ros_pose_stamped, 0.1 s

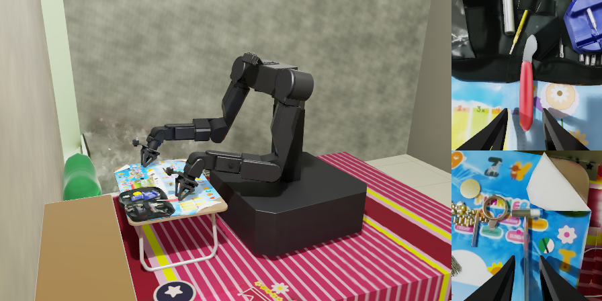R 611 -355 23, 50 6 -87, 10 -100 -1, 28. L 572 61 23, 50 -2 -87, -3 -100 0, 39. Base. Camera 1062 1552 796, -40 -85 -34, -90 43 0
right_pose: {position: {x: 0.6112, y: -0.3548, z: 0.0227}, orientation: {x: -0.965, y: -0.046, z: -0.259, w: 0.017}}
right_gripper: {position: 0.0281}
left_pose: {position: {x: 0.5716, y: 0.0614, z: 0.0228}, orientation: {x: 0.966, y: -0.014, z: 0.257, w: 0.005}}
left_gripper: {position: 0.0391}
base: {forward: 0.0000, left: 0.0000, turn_left: 0.000}

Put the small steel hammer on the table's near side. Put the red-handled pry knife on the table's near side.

right_pose: {position: {x: 0.6110, y: -0.3556, z: 0.0186}, orientation: {x: -0.965, y: -0.046, z: -0.259, w: 0.017}}
right_gripper: {position: 0.0284}
left_pose: {position: {x: 0.5727, y: 0.0614, z: 0.0192}, orientation: {x: 0.966, y: -0.014, z: 0.258, w: 0.004}}
left_gripper: {position: 0.0393}
base: {forward: -0.0001, left: 0.0000, turn_left: 0.000}
